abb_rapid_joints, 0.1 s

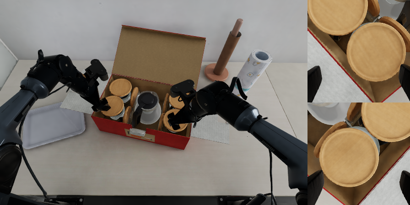R joints 34 87 -67 -1 58 6, 289 -122 173, 27 12 -96, 44 -90 1, 99. L joints -9 98 -81 -14 64 50, 371 192 177, 21 -25 -94, -81 -58 -3, 99. Camera 0 -1 718, 54 -1 -84, -1 -100 1
T_ROB_R: MoveAbsJ [33.6,87.3,-67.2,-0.8,58.3,6.2], vmax, fine, tool0;
T_ROB_R: g_MoveTo 98.5;
T_ROB_L: MoveAbsJ [-9.2,98.3,-81.2,-14.3,64.4,49.6], vmax, fine, tool0;
T_ROB_L: g_MoveTo 98.8;

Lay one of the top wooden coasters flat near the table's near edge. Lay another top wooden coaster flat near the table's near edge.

T_ROB_R: MoveAbsJ [35.1,89.7,-70.8,1.4,59.6,1.1], vmax, fine, tool0;
T_ROB_R: g_MoveTo 99.6;
T_ROB_L: MoveAbsJ [-11.8,99.4,-82.8,-15.0,67.7,52.3], vmax, fine, tool0;
T_ROB_L: g_MoveTo 99.5;
